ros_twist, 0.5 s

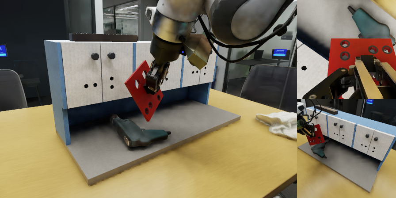R 510 274 217, 47 -5 -88, -58 73 -35, 21. Camera 43 545 360, 83 -46 -31, -47 -88 3

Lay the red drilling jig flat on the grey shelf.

twist: {linear: {x: -0.010, y: -0.109, z: -0.055}, angular: {x: -0.49, y: 0.19, z: 0.47}}
gripper: {position: 0.000}
